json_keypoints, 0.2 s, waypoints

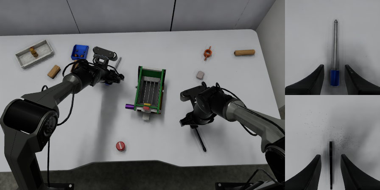R 251 -186 54, 3 2 -100, 33 -94 -1, 30. L 451 142 45, 45 -17 -87, -36 -93 0, 34. Camera 9 2 853, 40 0 -92, -1 -100 -1
{"right": {"points": [246.8, -188.6, 174.2, 242.7, -161.8, 54.6, 259.2, -209.4, 54.0]}, "left": {"points": [396.6, 163.0, 149.6, 441.2, 117.0, 44.6, 460.7, 167.5, 44.7]}}

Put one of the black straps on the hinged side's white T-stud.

{"right": {"points": [247.6, -188.2, 156.1, 244.8, -161.4, 36.5, 261.2, -209.3, 36.1]}, "left": {"points": [396.7, 162.9, 149.7, 441.2, 117.0, 44.6, 460.7, 167.5, 44.7]}}
